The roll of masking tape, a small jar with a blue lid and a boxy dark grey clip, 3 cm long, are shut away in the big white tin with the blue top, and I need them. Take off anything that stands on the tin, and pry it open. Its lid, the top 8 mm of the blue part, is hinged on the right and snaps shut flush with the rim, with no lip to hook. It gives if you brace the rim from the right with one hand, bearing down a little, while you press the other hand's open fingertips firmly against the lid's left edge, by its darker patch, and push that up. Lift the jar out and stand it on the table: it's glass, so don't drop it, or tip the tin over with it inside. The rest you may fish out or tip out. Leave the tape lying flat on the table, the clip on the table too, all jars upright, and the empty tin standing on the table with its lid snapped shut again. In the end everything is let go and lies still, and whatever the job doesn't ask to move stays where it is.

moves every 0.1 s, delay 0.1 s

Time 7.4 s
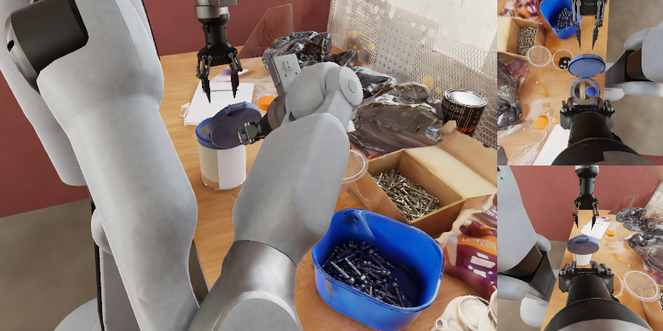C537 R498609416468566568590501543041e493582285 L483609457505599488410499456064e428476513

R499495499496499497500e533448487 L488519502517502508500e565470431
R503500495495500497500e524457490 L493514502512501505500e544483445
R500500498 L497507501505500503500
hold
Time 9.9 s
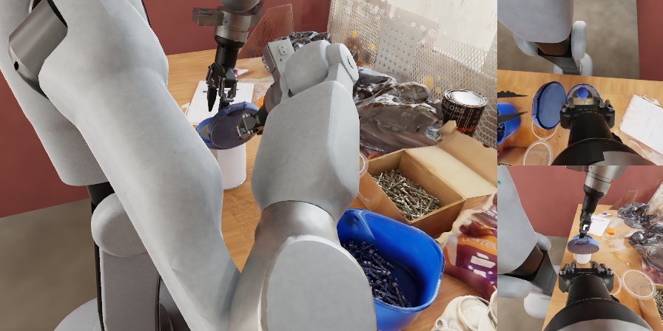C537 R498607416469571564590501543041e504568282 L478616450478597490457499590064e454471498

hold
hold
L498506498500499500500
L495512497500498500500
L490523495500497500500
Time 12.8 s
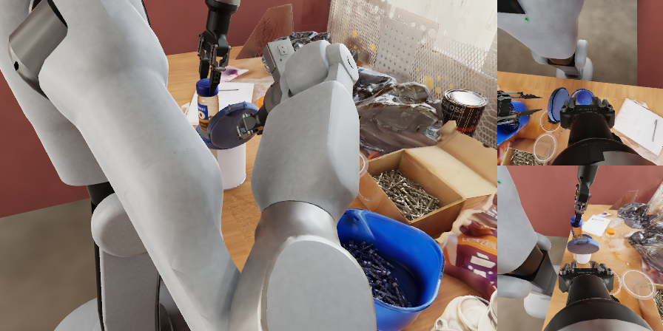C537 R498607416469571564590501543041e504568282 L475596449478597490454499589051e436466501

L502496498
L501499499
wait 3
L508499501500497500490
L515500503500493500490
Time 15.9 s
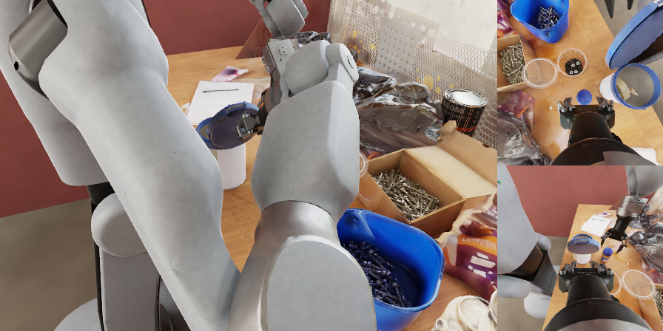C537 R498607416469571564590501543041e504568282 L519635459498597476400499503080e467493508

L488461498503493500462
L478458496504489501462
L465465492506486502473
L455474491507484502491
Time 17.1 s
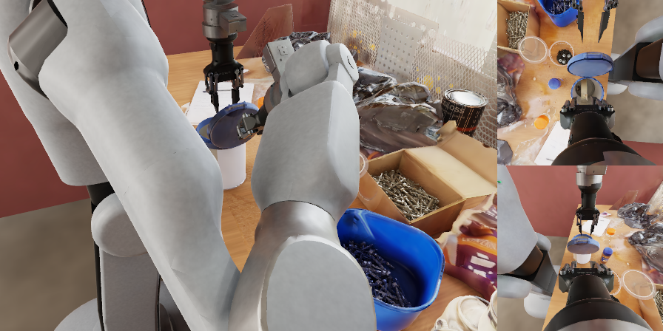C537 R498607416469571564590501543041e504568282 L485615454502600496410500456043e446472504

L499500503
L498501501
L499501502
L499501502
hold
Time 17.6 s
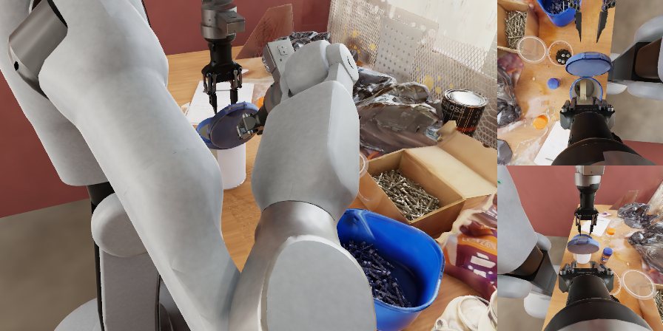C537 R498607416469571564590501543041e504568282 L485615455502600496410500456043e446470502

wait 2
L499507499
L500513499
L499526498500501501500e532502481
L500536498e543506476
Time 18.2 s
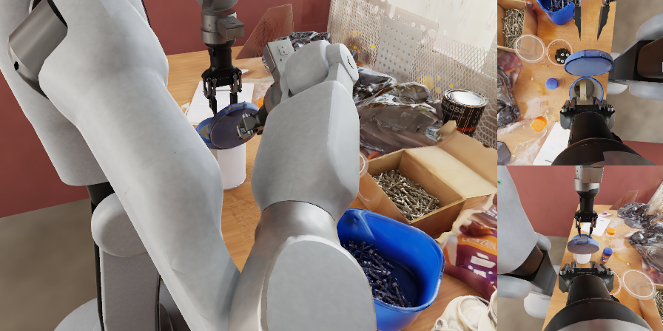C537 R498607416469571564590501543041e504568282 L485621454502600496410500457043e453473501

L499538501
L499537500
L500529500e530516488
L500521500e523510487
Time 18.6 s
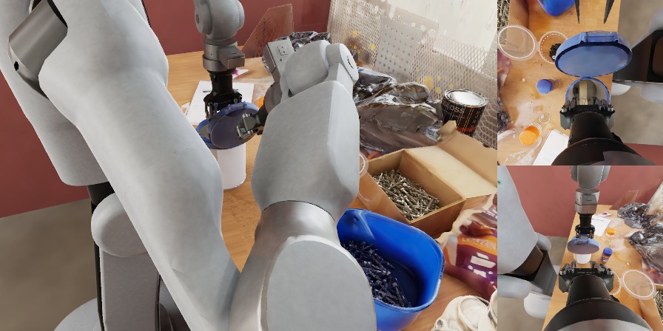C537 R498607416469571564590501543041e504568282 L484634454501600496410499457043e466478496

L501513501
L500508500
L501503500500500500466
L501501501500500500466
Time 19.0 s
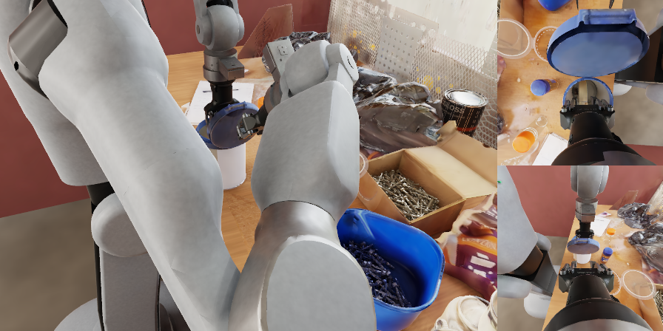C537 R498607416469571564590501543041e504568282 L484639454501600497410499457038e471481493

L501500500500500500477
L501500500500500500484
L499495500500500500484
L498489499500500500484
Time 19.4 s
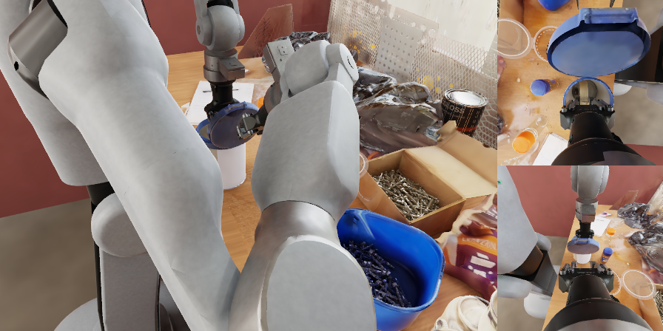C537 R498607416469571564590501543041e504568282 L484639454501600497410499457026e470480493

L496477498
L496468496
L498460496e463464488
L499454497e456461483
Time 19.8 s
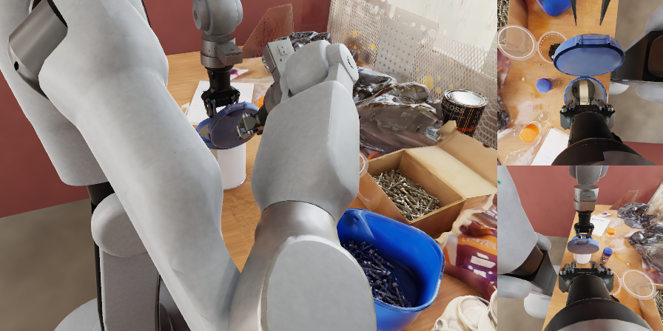C537 R498607416469571564590501543041e504568282 L483629454500600497410499457026e462472492

L501451500
L501451500
L502452498e448472479
L503453498e450474473
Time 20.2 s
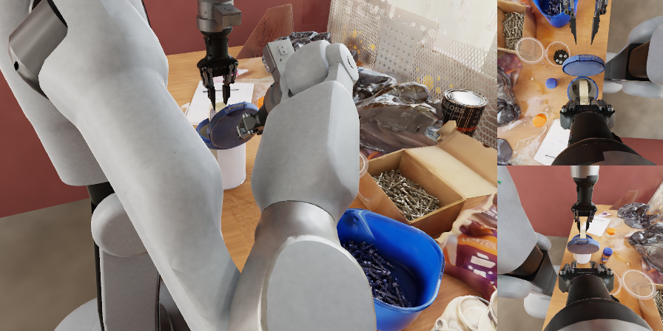C537 R498607416469571564590501543041e504568282 L482609453500600496410498457026e442458486

L503466501
L504478502
L501490501e489494488
L502496500e497496489
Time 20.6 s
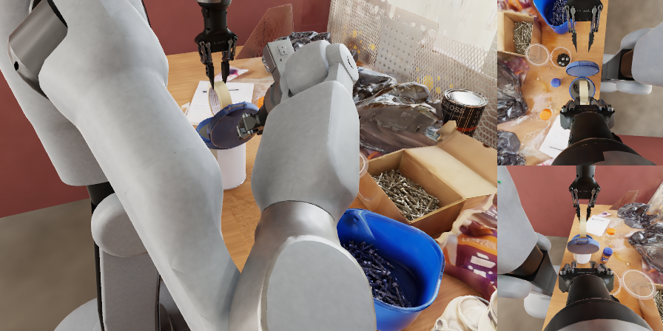C537 R498607416469571564590501543041e504568282 L482597453500600497410499457026e428452480

hold
hold
hold
L503499503499502498490
L505499508499505497490
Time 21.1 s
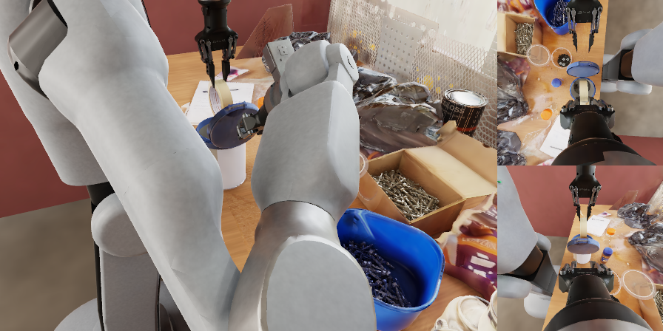C537 R498607416469571564590501543041e504568282 L483596454501600497409500458026e426451478

L508498517498510494490
L512496523496514490490e472507523
L512498526496516488490e467511528
L511500528497517487490
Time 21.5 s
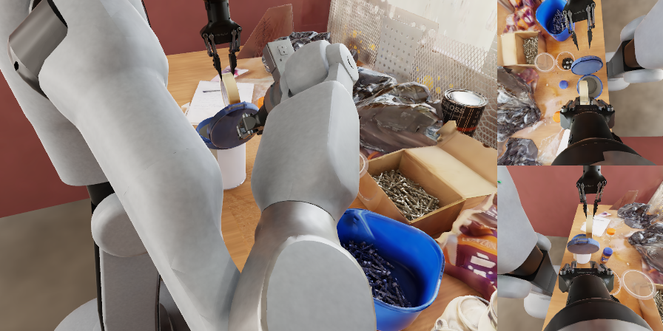C537 R498607416469571564590501543041e504568282 L488595462512599492404510475026e419454485

L509504526497516487490
L508507525497516487490
L505511522498515486490
L505512522498513486490
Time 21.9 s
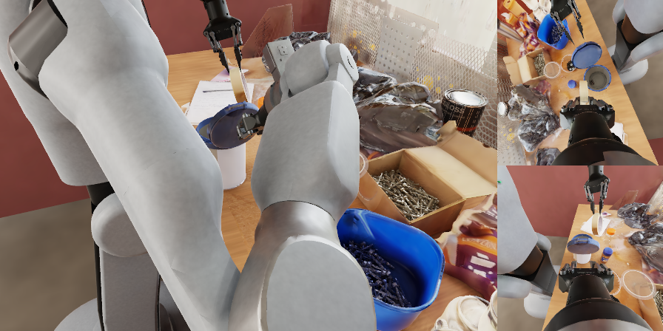C537 R498607416469571564590501543041e504568282 L493597473529594484404529501026e406461497

L501515518498511486490
L501516519498509485490e475526524
L496518516497507486490e476527522
L496519516497506486490
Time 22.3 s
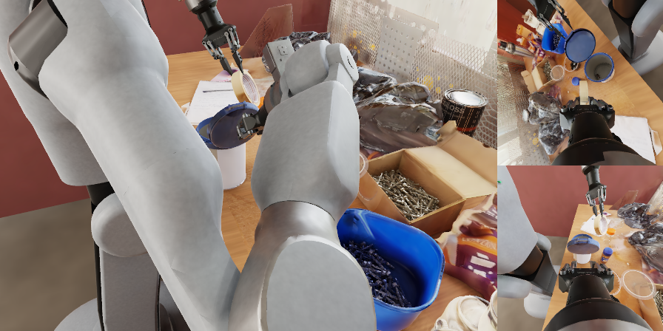C537 R498607416469571564590501543041e504568282 L494603481545586476415549516026e397470507

L494521515497506487490
L492522515497505487490
L489524515496505486490
L487527514495505486490
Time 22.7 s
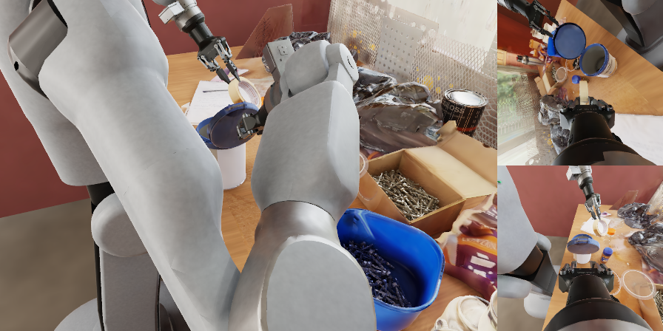C537 R498607416469571564590501543041e504568282 L491611487559574467429567523026e392481515

L484533515494506486490
L481537515494508486490
L479541516496508488490
L479542516497509488490
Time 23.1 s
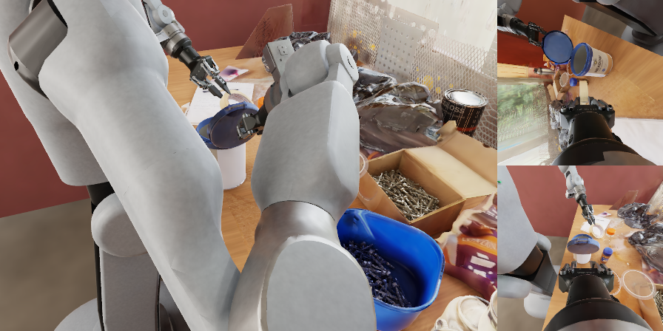C537 R498607416469571564590501543041e504568282 L483625491569554452451584524026e390502526

L482543514498509489490
L485545514500508491490
L491539511500505494490
L495535508500502497490
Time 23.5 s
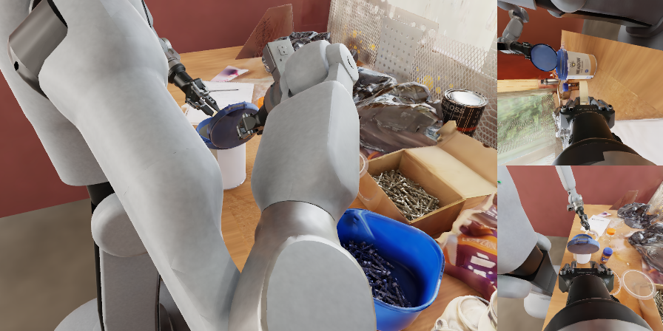C537 R498607416469571564590501543041e504568282 L478640494569544443465590527026e390521532

L498524504
L500516502
L501508501500500500535
L501504500500500500535
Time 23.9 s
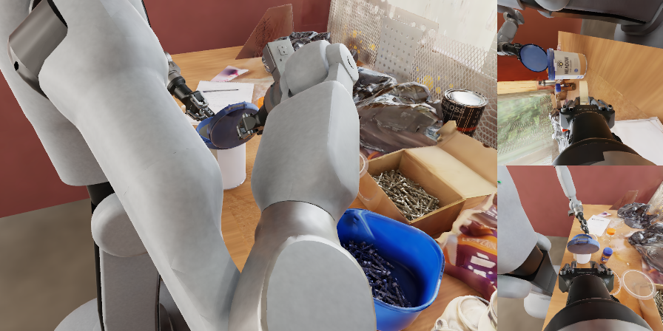C537 R498607416469571564590501543041e504568282 L476649495569543442467590527029e390531532

L499501501500500500528
L498500501500500499510
L491496507
L485493512
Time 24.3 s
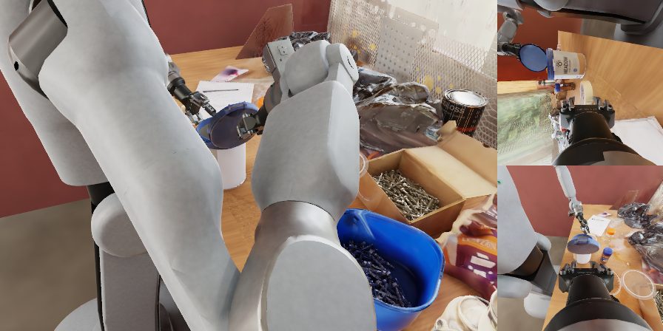C537 R498607416469571564590501543041e504568282 L476649496569542442467591527060e390531532

L484486512500501505500
L486479506499502509500
L499470492499503515500
L510467479500504521500
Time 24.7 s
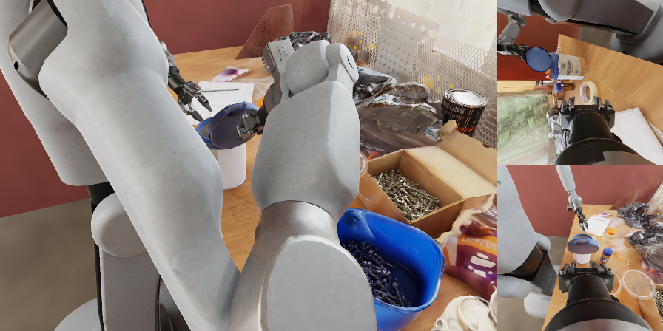C537 R498607416469571564590501543041e504568282 L469643500563550441457586527060e391520531

L518463467502506521500e512448489
L517466461504507521500e518454490
L515470458507509519482
L513472459509510516482
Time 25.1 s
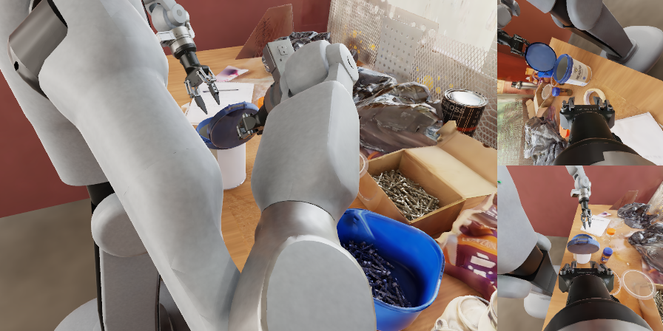C537 R498607416469571564590501543041e504568282 L475631491539571442433565536058e396500527

L512474460512512513488
L511477461515515511500e540465488
L510479461517517509500e551462484
L508482462519519507500
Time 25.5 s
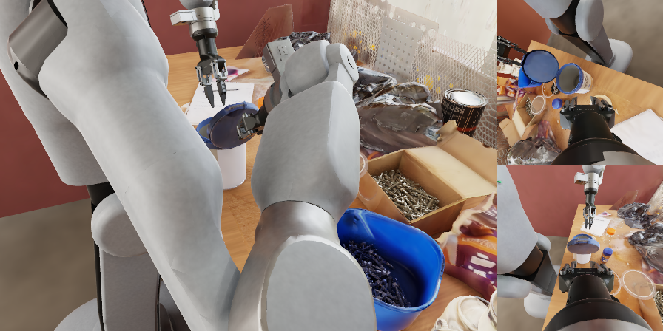C537 R498607416469571564590501543041e504568282 L480622477515588455430542558044e408486521

L506484463520519505500
L505485464521519504500
L504489466520517502500
L504491468518515500500
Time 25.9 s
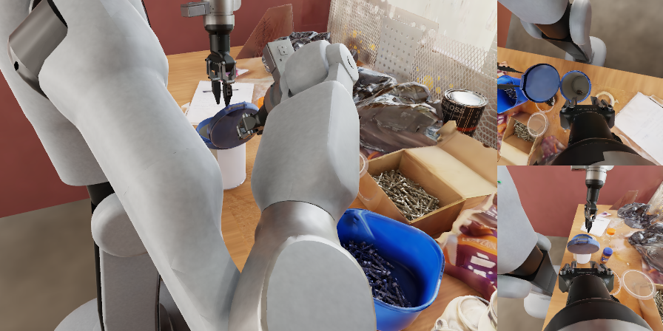C537 R498607416469571564590501543041e504568282 L484615462500599486448512584044e434469506

L502498474513511500500e540487465
L503503480509508500500e533497476
L502505487504504501500
L502505491
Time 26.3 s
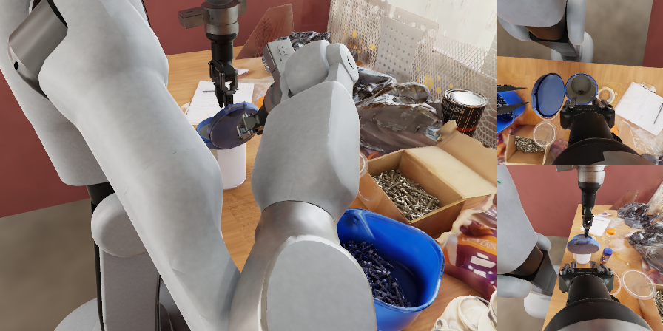C537 R498607416469571564590501543041e504568282 L485615454499600501458499591044e448464493

L502503497
L501501498
L501500498
L501500498
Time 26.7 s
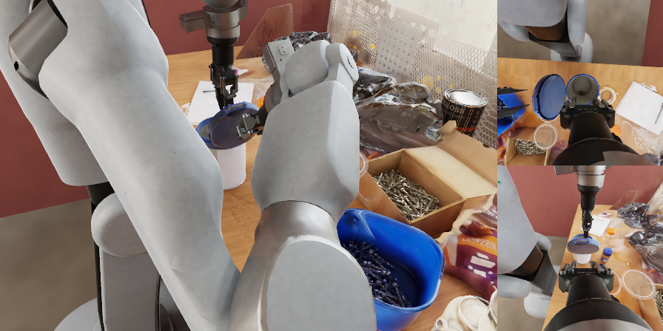C537 R498607416469571564590501543041e504568282 L485616453499600501458499591044e450465492

L501500498
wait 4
L500505500500500498500
L500511500501501497500
L496522501503502496500
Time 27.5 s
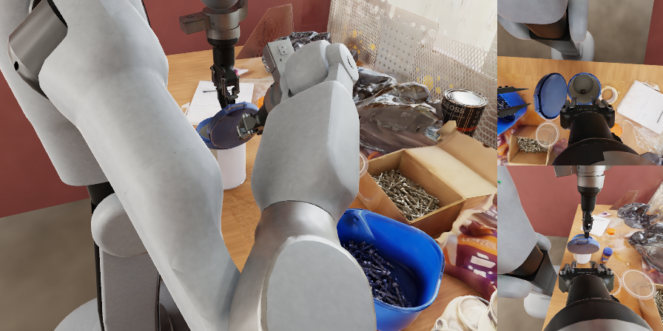C537 R498607416469571564590501543041e504568282 L486617453502600501458500591044e452466492

L497530501503502495500
L495535501503501495500e537530507
L498536503504501494500e539537510
L499536501503501494500
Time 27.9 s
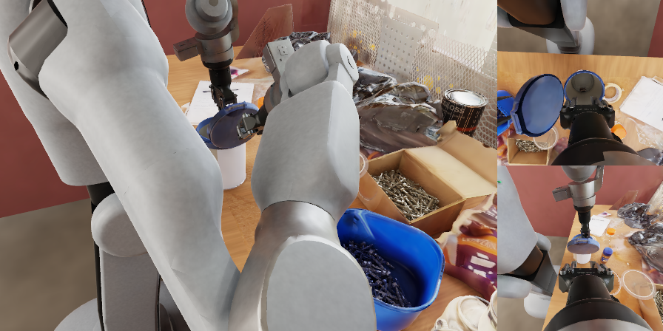C537 R498607416469571564590501543041e504568282 L487629454512599506460499592044e465474492

L501535501502500494500
L502533504503500495500e531542504
L503531505503500495500e527544507
L504529503502499495500
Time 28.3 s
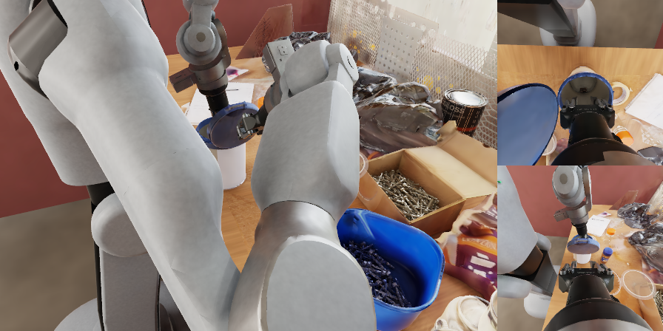C537 R498607416469571564590501543041e504568282 L489643455522597510461500592044e479490492

L503528504503500496500
L502525503502500497500e513538507
L501523502e505537516
L500520502
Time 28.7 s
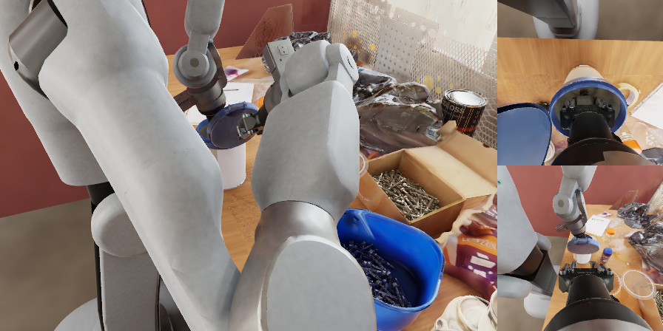C537 R498607416469571564590501543041e504568282 L491654455527595512461499592044e487506493

L502517501501500499500
L501513502e498522512
L499510502e493521519
L499506502
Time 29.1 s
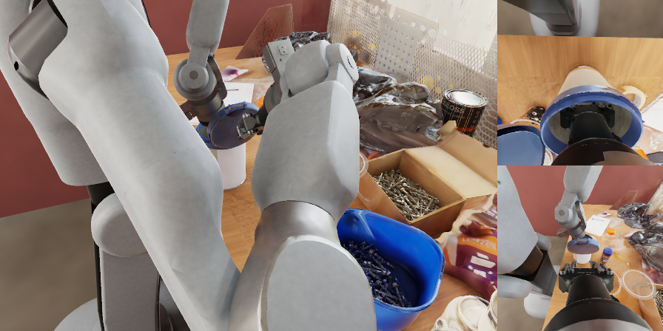C537 R498607416469571564590501543041e504568282 L491661456528595513461499592044e488516497

L500503500
L500501501500499500470e492508513
L500500501500499500470e489509517
L499498501499499500480
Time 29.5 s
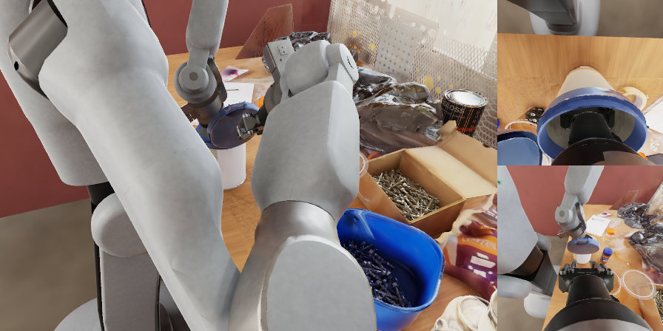C537 R498607416469571564590501543041e504568282 L491661456528595513460499592032e486519501

L499497500500500500485
L499488500500500501485
L499480499499500501485e482490518
L497469499498500503490e471482527
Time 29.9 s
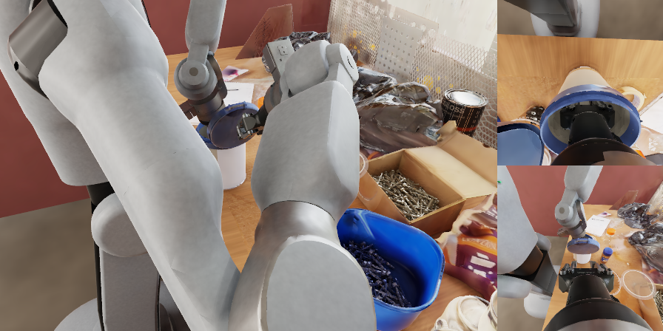C537 R498607416469571564590501543041e504568282 L491657456527595513460499592030e481516505

L492462497497500506490
L495456495497500506490
L493454496497500507490
L494453496496500507490e456470519
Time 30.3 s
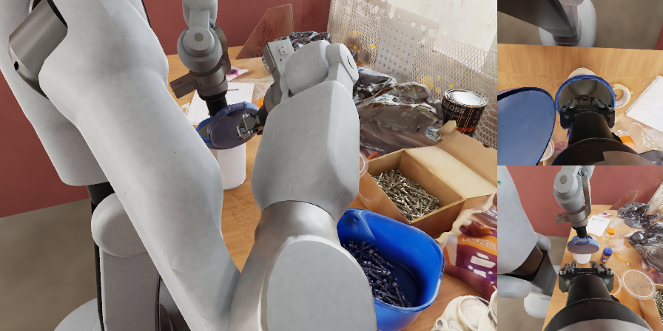C537 R498607416469571564590501543041e504568282 L488643455518598509460498592030e469506513

L495453496495500508490e455476518
L496456496496500507490
L499458497497500506490
L499469499497500505490
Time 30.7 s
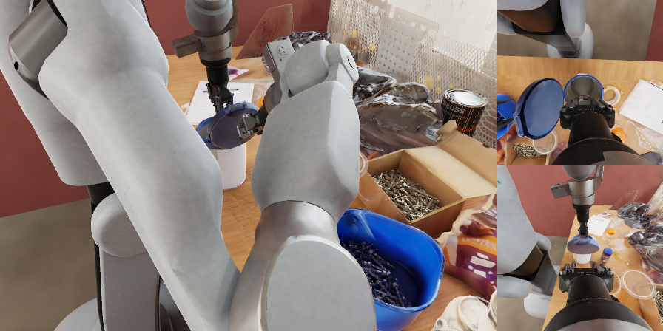C537 R498607416469571564590501543041e504568282 L484625453505600503460499592030e454496519

L502479500498500502490
L501490501
L502496501
hold
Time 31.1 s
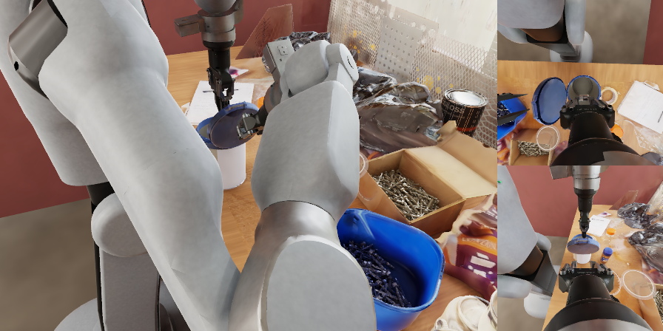C537 R498607416469571564590501543041e504568282 L484617452501600501460499592030e447493520

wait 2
R500499500 L505499507500504499490
R500499501 L511499513500507498490
R499498504 L522499525500513496490
R497497506 L530499534500519494490
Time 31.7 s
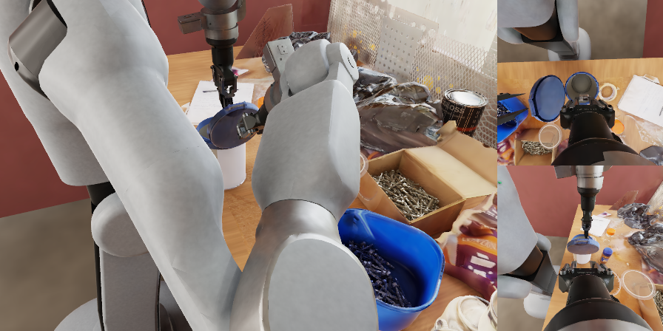C537 R498606417469570564590501543041e505566283 L489617457505600501473501596030e442495523

R497495509 L534500540500520494490
R496494511 L534501540500520494490
R496494511 L529514535500519493490
R495493511 L521527527500518494490
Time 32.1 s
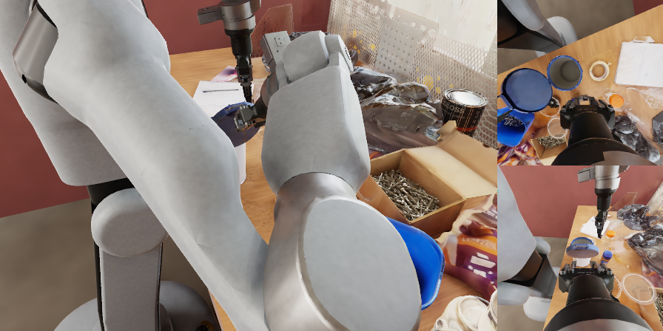C537 R496604421469570564590501543041e511559284 L502617471514599499502501600030e432501529

R494494511 L509543517499517497490
R495495510 L507551511499515496490e511515503
R494496511 L502556507499512497490e523506498
R494496512499499499500 L499557507501511499490
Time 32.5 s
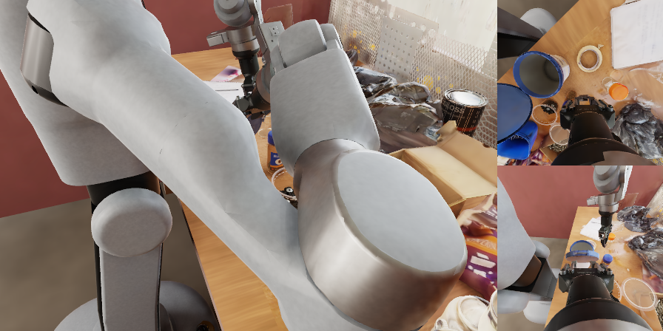C537 R495602425469571564590501543041e517552288 L508634477522597493527501596030e431511532

R491496515498499498500e525466522 L497555505501507500490
R490495519497499498500 L497552503500503500490
R488497521496499497500 L497540502e527512494
R489499523496499497500e527460542 L497529502e522508494
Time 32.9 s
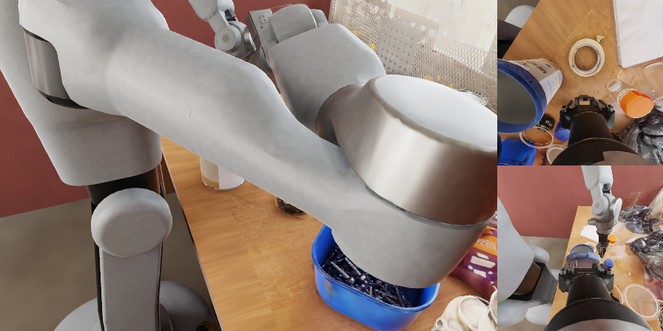C537 R490600434471573562591501542041e528539300 L508657478523597491536500593030e443517531

R489502522496499497500 L499518501
R490504523496499497500 L497512501
R489508522496499497500e516474546 L499506501500501500524
R491510522496499497500e513476546 L499503500500501500524
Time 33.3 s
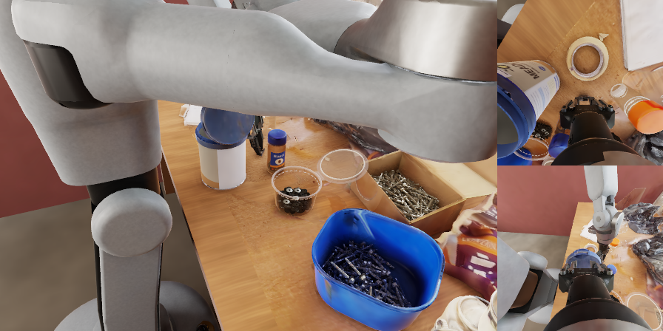C537 R486601442472577558590501543041e536529314 L508662479523597491536500593032e447519530

R491512520495499497500 L499496500500501500518
R492514520496500498500 L498491500500501501505
R492516518496500498500 L499475500
R492519516496500498500e503484540 L498463499
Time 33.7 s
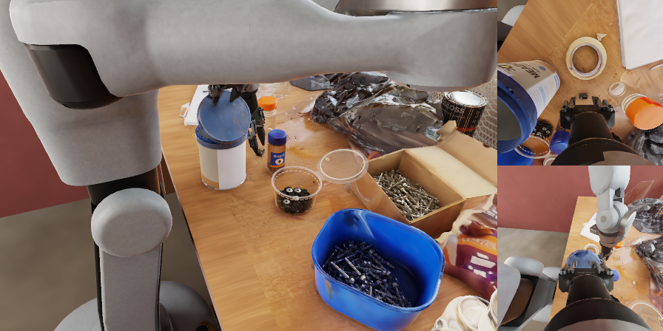C537 R482605450474581553590500543041e540524332 L508659479522597491537500593052e445517530

R494520513496500498500e501483538 L500453498
R497521511496500497500 L498448498
R498520509496500498500 L500447498500500499529e478463493
R497519506496500499500e497488527 L499450497500500499529e482459489
